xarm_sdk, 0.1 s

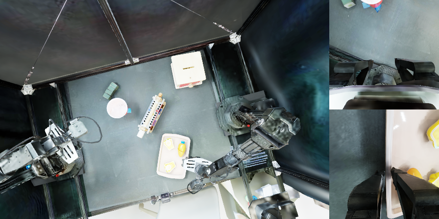R -153 -160 38, 14 32 -93, 38 86 36, 6. L 74 279 253, 4 -9 -99, -92 -39 0, 39. Camera 41 -83 1002, 9 -3 -100, -25 -97 0
right.set_servo_cartesian([-152.8, -159.8, 37.5, 159.2, 0.1, 156.2])
right.set_gripper_position(80)
left.set_servo_cartesian([74.3, 279.2, 253.1, -179.8, -5.9, -67.0])
left.set_gripper_position(555)

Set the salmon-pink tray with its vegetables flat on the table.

right.set_servo_cartesian([-154.9, -161.2, 37.1, 159.1, 0.1, 157.0])
right.set_gripper_position(0)
left.set_servo_cartesian([74.3, 279.2, 253.2, -179.8, -5.9, -67.1])
left.set_gripper_position(560)
